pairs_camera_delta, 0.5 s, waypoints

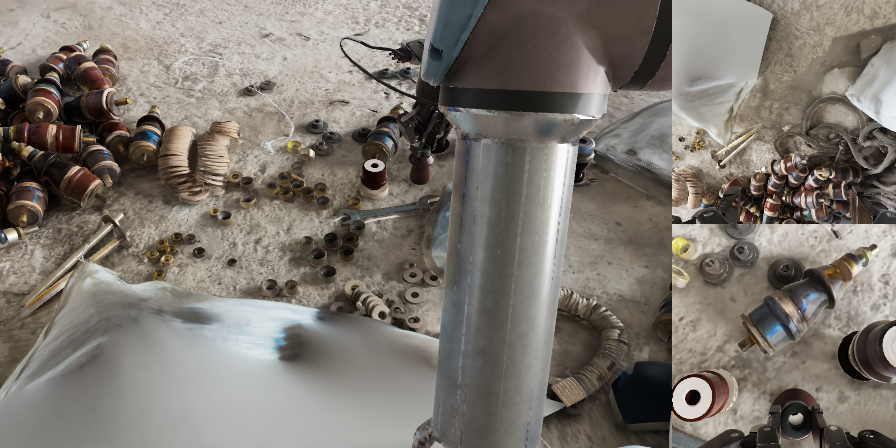R 153 -137 1089, -9 62 78, 84 -37 40, 27. L -490 -20 463, -13 34 93, -95 22 -21, 88. Camera 714, 0 -74 -68

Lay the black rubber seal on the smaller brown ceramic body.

R: position x=-3 y=-9 z=-11 rotation rx=-0.2 ry=+0.0 rz=+0.0 grip=+12 | L: grip=+1
